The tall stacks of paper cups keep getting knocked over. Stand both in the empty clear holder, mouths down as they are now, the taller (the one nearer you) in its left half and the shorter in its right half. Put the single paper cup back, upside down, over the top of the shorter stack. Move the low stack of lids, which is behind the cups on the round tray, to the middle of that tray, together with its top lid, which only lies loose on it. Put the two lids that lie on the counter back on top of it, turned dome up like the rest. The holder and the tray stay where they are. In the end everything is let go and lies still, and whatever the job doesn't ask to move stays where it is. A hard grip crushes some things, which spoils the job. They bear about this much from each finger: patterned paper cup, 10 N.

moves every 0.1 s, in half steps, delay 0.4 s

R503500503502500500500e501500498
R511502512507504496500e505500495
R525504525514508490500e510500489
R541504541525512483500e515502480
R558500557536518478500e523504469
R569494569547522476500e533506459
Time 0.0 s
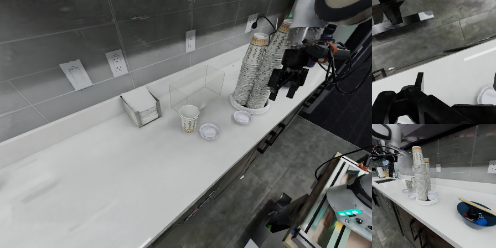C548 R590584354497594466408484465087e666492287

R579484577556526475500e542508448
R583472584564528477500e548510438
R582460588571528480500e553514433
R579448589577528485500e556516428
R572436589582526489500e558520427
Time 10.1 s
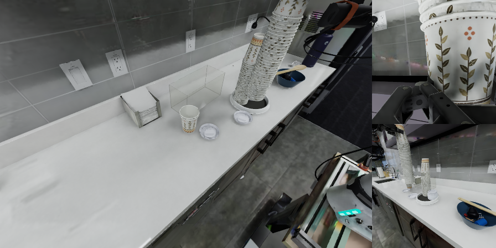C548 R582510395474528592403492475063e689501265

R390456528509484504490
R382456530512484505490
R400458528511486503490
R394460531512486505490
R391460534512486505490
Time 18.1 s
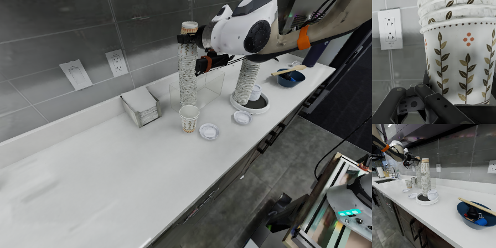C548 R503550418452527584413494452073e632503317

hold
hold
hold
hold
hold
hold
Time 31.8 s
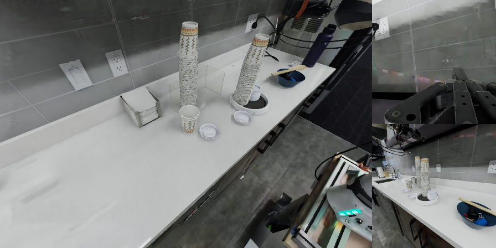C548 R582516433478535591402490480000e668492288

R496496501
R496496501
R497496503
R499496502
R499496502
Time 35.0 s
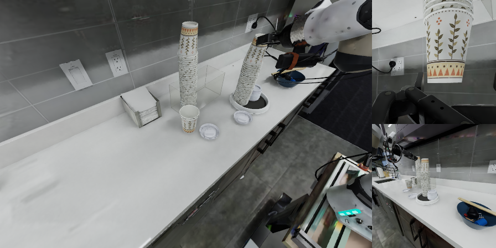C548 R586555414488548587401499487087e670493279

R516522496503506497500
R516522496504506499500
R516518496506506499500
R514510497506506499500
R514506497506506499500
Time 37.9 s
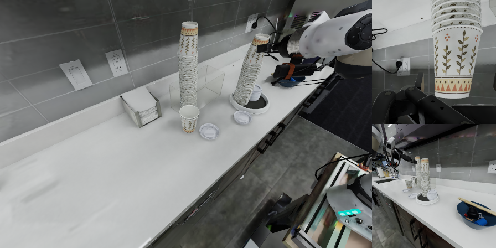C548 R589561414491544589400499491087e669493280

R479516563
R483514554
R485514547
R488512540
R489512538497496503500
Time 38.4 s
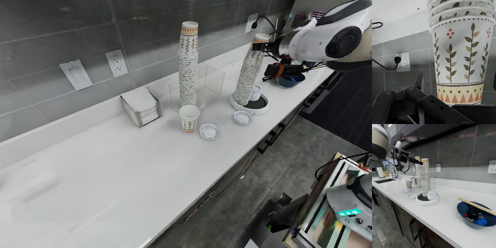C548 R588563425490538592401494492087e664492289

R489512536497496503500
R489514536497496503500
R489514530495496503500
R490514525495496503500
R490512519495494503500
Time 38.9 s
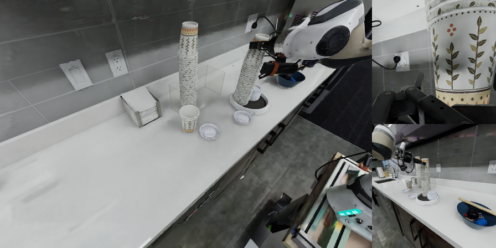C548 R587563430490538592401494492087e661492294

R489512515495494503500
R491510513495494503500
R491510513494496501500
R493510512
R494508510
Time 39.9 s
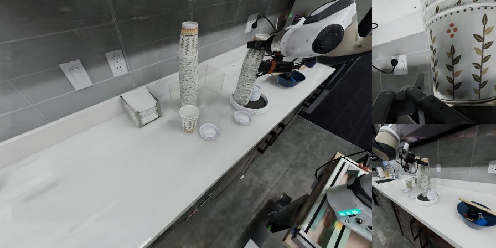C548 R586565435489539591401492491087e658493298

R501496496
R501496496
R501496496
R503496497
R503496497
R504496499
R504498499
R504498499
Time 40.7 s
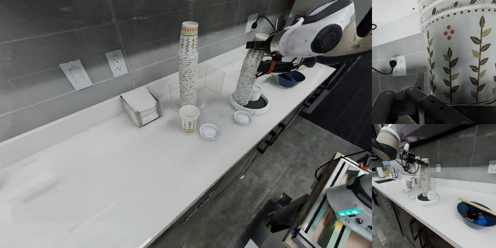C548 R585566435488540591401492491087e658493299

R503500497
R503502497
R501502498
R501504498
R503504497500500500460
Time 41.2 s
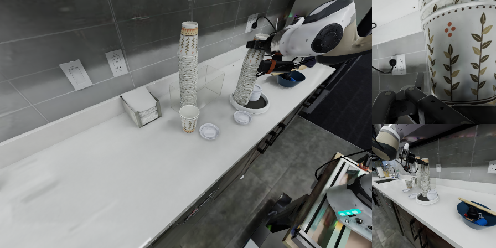C548 R586565435488539591401492490087e658493299

R503504497500500500460
R503502497500500500460
R502500500500500500460
R502500500500500502460
R500500500500500502460
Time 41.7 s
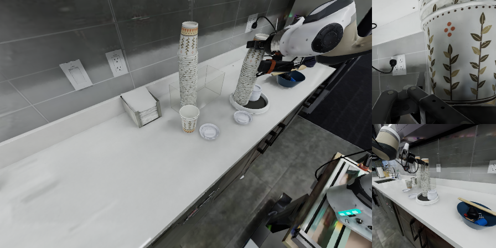C548 R586565435488539591401492491079e658493299

R500500500500500502460
R500500500500500502460
hold
hold
hold
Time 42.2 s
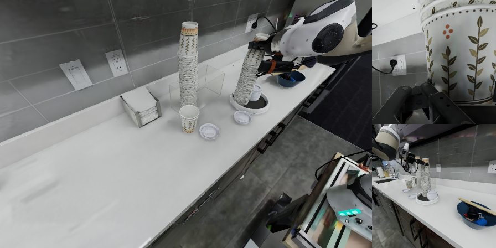C548 R586565435488540591401492491063e658493298

hold
hold
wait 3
R498488500
R498476500
R498454500
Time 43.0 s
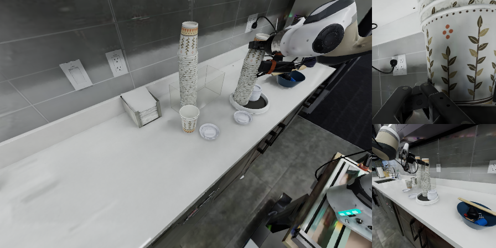C548 R586565435488539591401492491063e658493298

R498432500500498500490
R498392500501494498490
R497358503501488498490
R497332503501488498490
R500322506503486497490
R498320507503488497490
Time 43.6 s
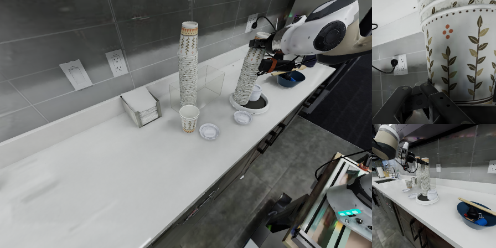C548 R586562434488540591401491491063e659492297

R495324505503490497490
R469346510505488497490
R443366510507486496490
R418412517507484496490
R403450525507482496490
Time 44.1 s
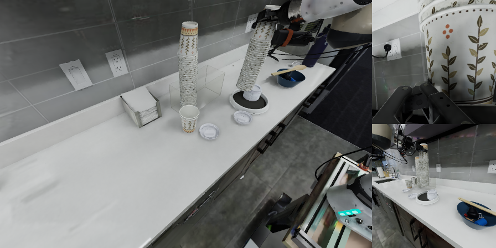C548 R586536434484540590401490487063e664492290

R397478533507484496490
R390490536508482498490
R382490538510482498490
R397484534510486499490
R399480534511488501490
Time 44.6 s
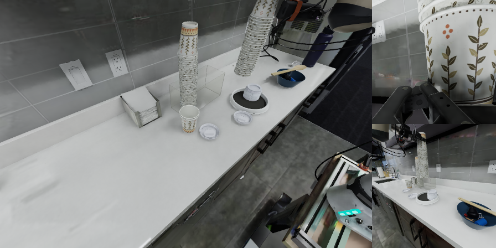C548 R577519433476537590403490479063e665492290

R397476533511488501490
R392476532509490502490
R392478532509490502490
R414478528509492502490
R424478528508494500490
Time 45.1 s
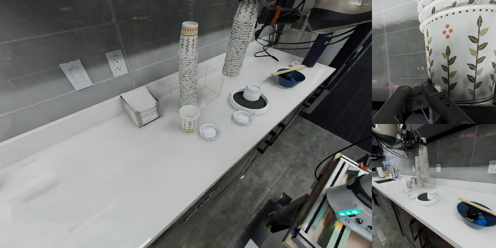C548 R561522436470535589405492471063e658493299

R435476527508496500490
R439474526506498500490
R444474523506498500490
R450476523506498500490
R456478522506500500490
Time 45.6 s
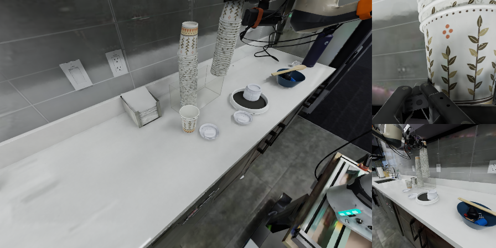C548 R547523437465533588406491466063e651494306

R460478521506500500490
R463478518506500499490
R463476518506502499490
R465476517508502498490
R471476518506502499490
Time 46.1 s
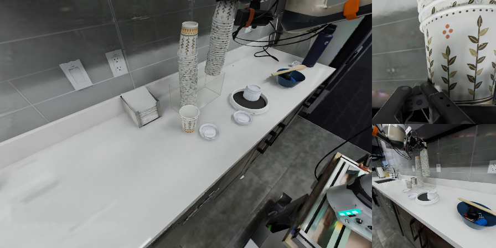C548 R540523439463532587407491464063e648496309

R475478517506502499490
R482478517506502499490
R485478514506502499490
R485476514506502499490
R487476514506502499490
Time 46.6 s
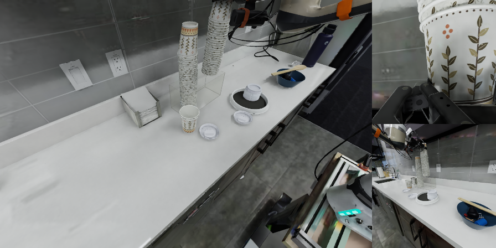C548 R537523439462531587408491463063e646497311

R486480512
R490488509
R493496506
hold
hold
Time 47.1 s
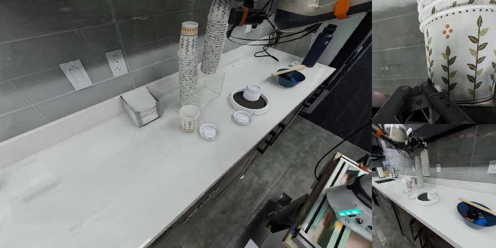C548 R536521440462530588407491464063e645497312

hold
R503500497
R503500497
R505500497
R503500497
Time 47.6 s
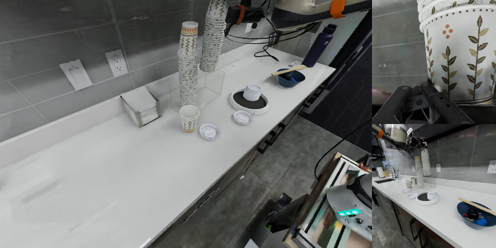C548 R534520441463529588407492464063e644498313

R503500497
R503500497
R503500497
R506518499
R506536500
R505566505496500499490
R502588510492500502490
R501578512492500502490
R498584517492500502490
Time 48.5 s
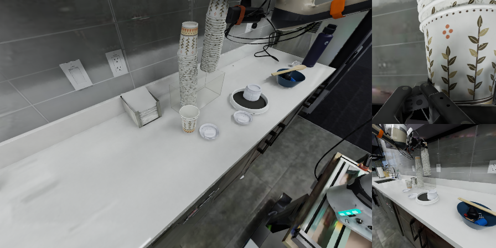C548 R534520441463529588407493463063e644498314

R494586518490500502490
R494588518491498504490
R493596520490498502490
R491600521490498502490
R491598521488496503490
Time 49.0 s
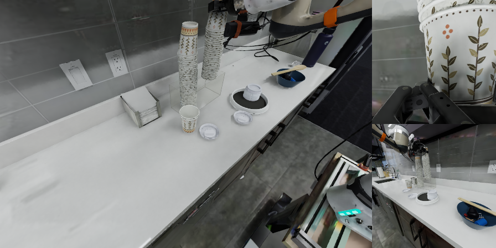C548 R534533443464532588407495464063e642499316

R488598519489496505490
R487598520489496505490
R486580518491496504490
R485570514493496506490
R486560512495496505490
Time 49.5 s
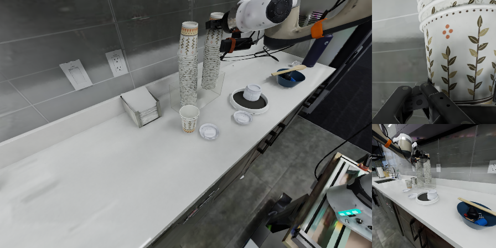C548 R534550446466536587406495465063e639502320

R487548507496496507490
R491540506496496507490
R491526504496496507490
R493516504498496507490
R493510504497496505514
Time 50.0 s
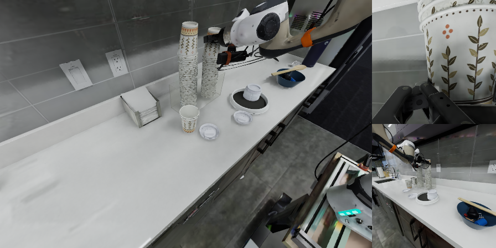C548 R533564448466539586406495465063e636505325

R492508502495496505509
R492508502495496505509
R494512501495496505500
R496520499495498503500
R498522499
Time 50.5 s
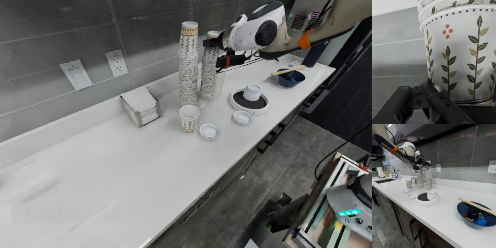C548 R533566448466538586407495465065e635506326

R496520499
R495514497
R496506499
hold
hold
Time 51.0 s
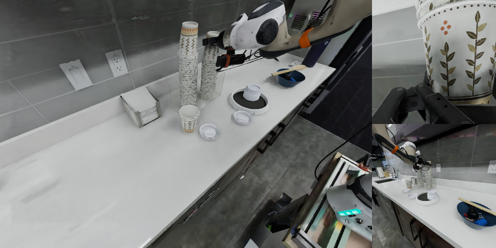C548 R533566449464539585407493464071e635506326

R500496498500500500516
R501496498500500500516
R502496500500500500513
hold
hold
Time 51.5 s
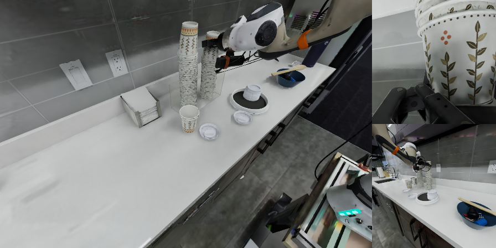C548 R532568449464539584407492464073e634507327

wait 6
R510492475496502501500
R519486452494504500500
R531480426490508501500
R544478406489510499500
R554476395489512497500
R553484418492510494500
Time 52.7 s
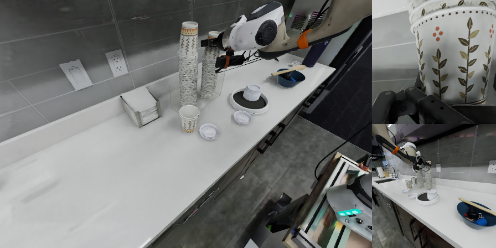C548 R532567448463539584407491464087e635506326

R565492422488514493494
R575500423484518494494
R580506424482520492495
R591522446478522493500
R603538467473526492500
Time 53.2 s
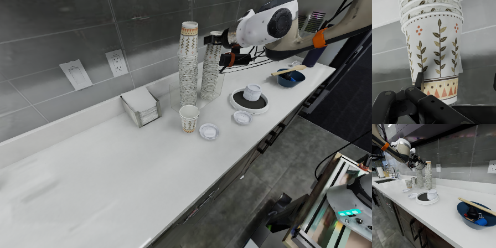C548 R534562435464544582407486467086e640500317

R600546487473524492500
R602554505471524493490
R604558513469524493490
R596556513469524493493
R598558512469524491500
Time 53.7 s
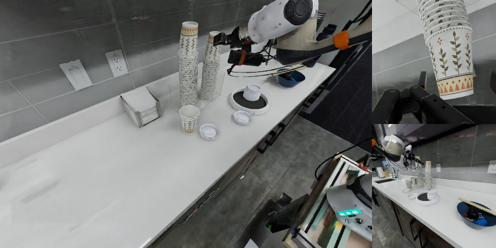C548 R545562427471555579404480479081e647496309

R598558510467524492500
R591556508469522493500
R593558507467520494491
R593560507466522494491
R588560506466520494493
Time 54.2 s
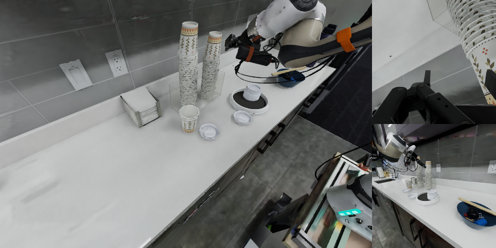C548 R560570432481568571403476497070e650495308

R587562509466520494500
R585566509464520495500
R577564511466518494500
R578564515464518495490
R577564518462520495490
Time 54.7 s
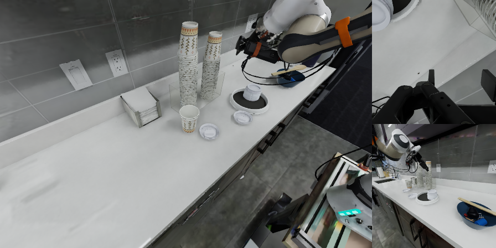C548 R576578436489580560404476515061e651495309

R570560517464518497493
R571560519462518497500
R571562519460518498500
R566558516462516497500
R565564519461518500494
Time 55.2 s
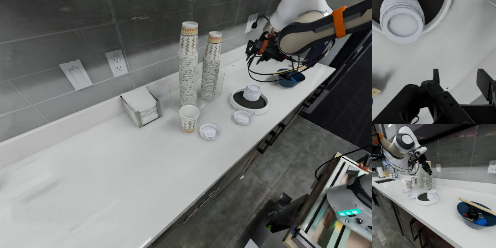C548 R591586440495589545408479532051e651496313

R564570517459518500494
R557568514461516500500
R542574510465514501500
R526578504467512500500
R512576497469510502500
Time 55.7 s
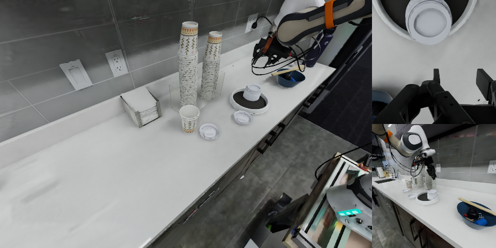C548 R605594444499596528413485548047e649499320

R507570494471508501500
R504556493476506502500
R502546491480506501500
R499538488482504501500
R496534484482502501500
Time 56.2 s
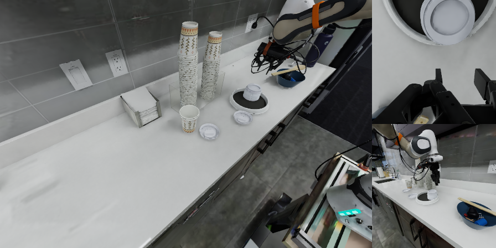C548 R614606447501599513419493559045e647504329

R496534483482502503500
R496534483484504502500
R496534484484504502500
R496530483484504502500
R496524483486502502500
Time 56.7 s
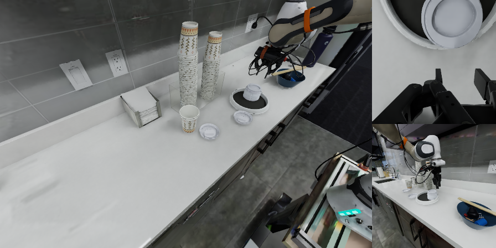C548 R615612448501600508421496561045e646508334

R496518483486502502500
R496514483488502501500
R495512481488502501500
R495512481488502501500
R494512485490500501500
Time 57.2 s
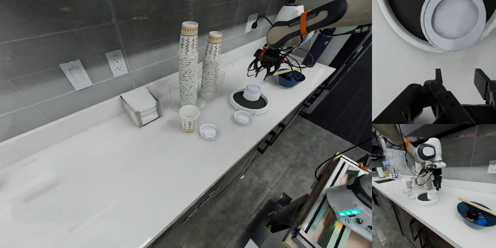C548 R615615449500600505422497563045e645509336

R496510491492500502500
R495506495
hold
hold
hold
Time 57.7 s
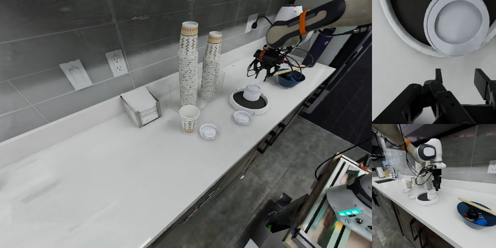C548 R615616447500600501422500563045e645510337

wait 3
R503520505
R505542511
R503568514
R502586514
R495584512
R489576507
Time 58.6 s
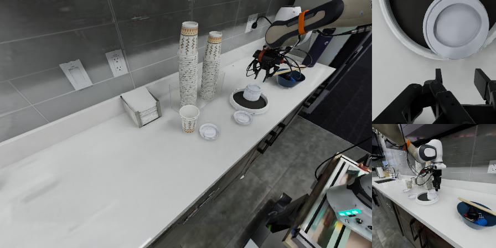C548 R614618447500600499423500563045e645511339

R482548494506498500500
R477526483506498500500
R473508476506500500500
R472500470506500500500
R472496464506502500500
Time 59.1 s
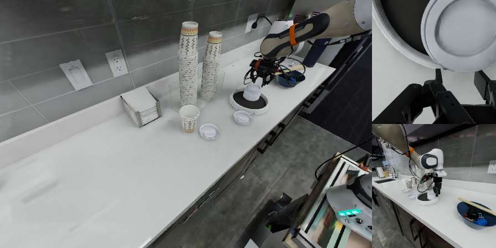C548 R614631447500600497423502563045e643515343

R473496459506504500500
R476496456506504500500
R477494458508504500500
R482492463508504498500
R487492466508502498500
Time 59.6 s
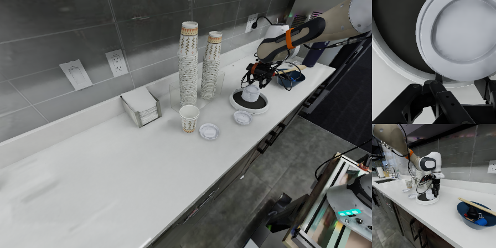C548 R609634443500600497421502562045e642515343

R493492471508502498500
R496492474508502498500
R502468485508502498500
R509444494508502498500
R515400502506504499505
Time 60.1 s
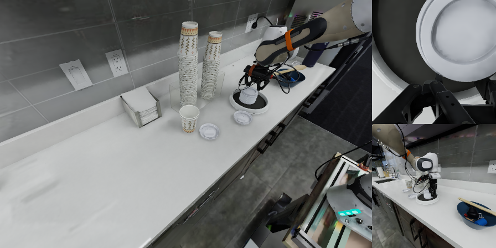C548 R604634438499600497422501562045e641513340

R522368505504504499505
R501378481498510509500
R477404458492516518500
R469444450490518519500
R455472437488520524510
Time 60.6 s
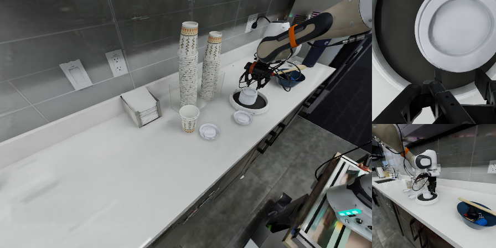C548 R603627438498600498422499562048e642511337

R449488428484522527510
R456494433486520524508
R455492429486522526500
R452488424487524528500
R460488432488522524500
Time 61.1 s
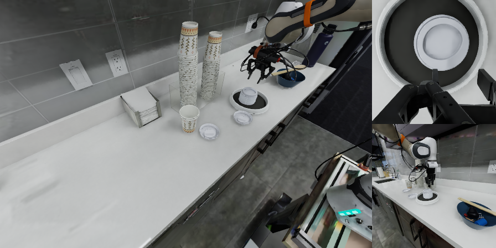C548 R597612434485599494427493568056e646506331

R457486430488522526509
R455488429488524528509
R464490439492522525507
R461492438492522525500
R458494434492524527500
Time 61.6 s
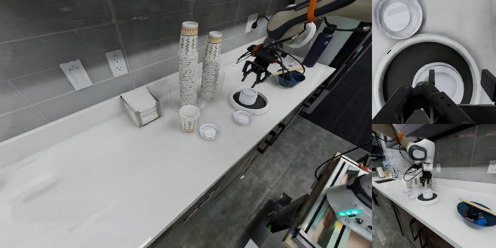C548 R586611423466593486437489577062e647504328

R467496442493522522500
R466496439491524523510
R463496437490524525510
R472498445493522522507
R471500441493524522500
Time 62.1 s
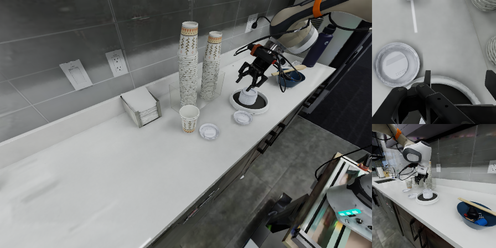C548 R574608412447583482450487585070e648501324

R466502439491526523500
R473504443492524518500
R470510440492524518507
R463516437490524519507
R464518439492522517507
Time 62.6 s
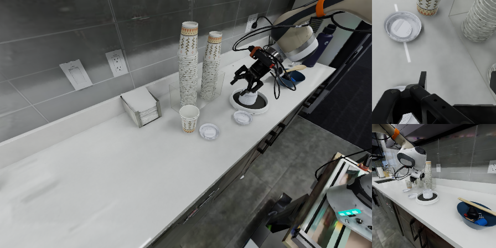C548 R562606402430569482462487592080e649499320

R461530438491522515500
R459538438491522515500
R456544439489522515500
R474544455494518508500
R473558459493516504500
